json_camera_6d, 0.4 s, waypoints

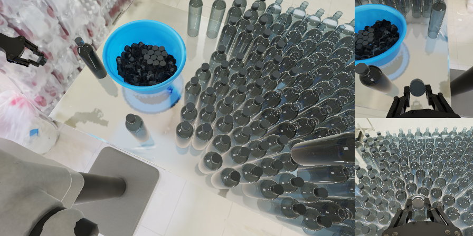R 334 49 319, 34 -59 73, 92 37 -12, 21. L -456 -193 628, 76 37 53, -21 92 -34, 29. Camera 788, 0 -34 -94
{"right": {"position": [0.334, 0.049, 0.319], "rotation": [0.200, -0.717, -0.668, 0.920, 0.373, -0.125], "gripper": 0.021}, "left": {"position": [-0.456, -0.193, 0.628], "rotation": [0.615, -0.143, -0.776, -0.214, 0.916, -0.339], "gripper": 0.029}}

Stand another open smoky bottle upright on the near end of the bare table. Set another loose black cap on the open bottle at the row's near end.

{"right": {"position": [0.209, -0.043, 0.348], "rotation": [0.027, -0.734, -0.679, 0.998, 0.055, -0.020], "gripper": 0.000}, "left": {"position": [-0.495, -0.178, 0.621], "rotation": [0.594, -0.135, -0.793, -0.225, 0.919, -0.325], "gripper": 0.012}}
